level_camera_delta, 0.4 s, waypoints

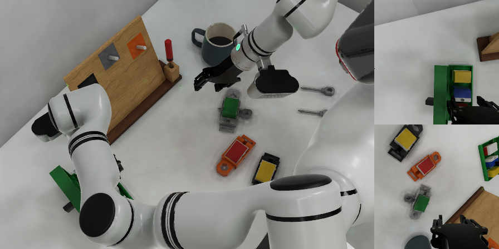R 49 968 652, -45 88 13, -88 -42 -23, 46. L -175 1010 434, 1 100 -3, 77 1 64, 58. Camera 1079, 0 87 50, 100 0 0

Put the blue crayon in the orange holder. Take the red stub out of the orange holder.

R535520460461534493501 L500500500500500500500
